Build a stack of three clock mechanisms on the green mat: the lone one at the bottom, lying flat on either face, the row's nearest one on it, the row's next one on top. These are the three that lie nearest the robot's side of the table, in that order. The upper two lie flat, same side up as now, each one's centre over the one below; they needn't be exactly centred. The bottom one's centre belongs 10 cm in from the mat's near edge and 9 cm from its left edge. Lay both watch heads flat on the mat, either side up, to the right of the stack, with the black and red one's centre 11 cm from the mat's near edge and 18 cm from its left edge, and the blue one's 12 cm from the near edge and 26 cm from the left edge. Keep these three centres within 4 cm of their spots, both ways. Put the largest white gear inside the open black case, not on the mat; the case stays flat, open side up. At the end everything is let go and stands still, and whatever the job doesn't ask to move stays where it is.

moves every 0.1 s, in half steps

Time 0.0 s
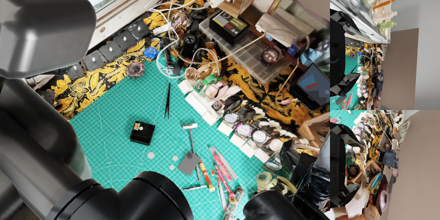C562 R585720336537557573589501454107e495685251 L448688390575527561564498423107e346644304

L500502498500512510500
L502504498500526518500
L502500500502532523500e447482585
L502500502501532525500e449482592
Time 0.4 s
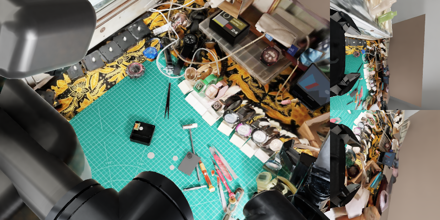C562 R585720336537557573589501454107e495685251 L448690389580538547549505413107e340642314

L502500498501534525500
L502498500502532523500
L502498502502532523500
L504498503502532523500
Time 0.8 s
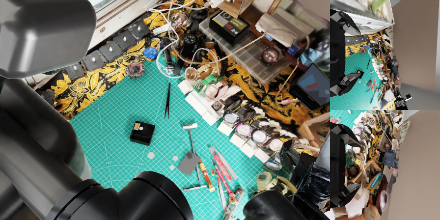C562 R585720336537557573589501454107e495685251 L448691388581552527526510404107e335641330

L503498505504532523500
L503498505504532523500e491490600
L503498505502532523500e496486605
L502498502504534523500
